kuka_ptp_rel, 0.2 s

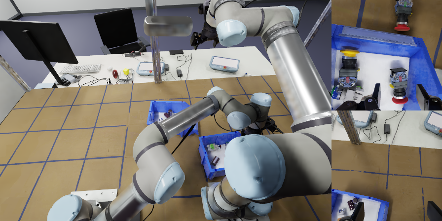R joints 90 -92 73 -101 -90 -6, 579 -243 547, 50 0 -87, 9 -99 5, 87. L joints -151 -149 -30 -93 75 15, 239 -468 149, -23 -12 -97, -94 -23 26, 52. Camera -125 -33 915, 66 -1 -75, -5 -100 -3

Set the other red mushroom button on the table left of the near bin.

R: GRIP(87.6)
L: PTP_REL {A1 0.54, A2 0.83, A3 -0.24, A4 -2.66, A5 -0.64, A6 0.37}
L: GRIP(51.7)
